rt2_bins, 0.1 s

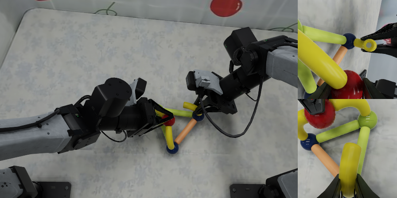R 219 -126 84, -20 62 -76, 98 7 -21, 16. L 186 -35 95, 18 -84 -52, 12 -50 86, 34. Camera -20 -1 678, 41 1 -91, 1 -100 -1

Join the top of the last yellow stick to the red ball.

0 128 128 128 128 127 136 253 128 128 128 128 128 128 195
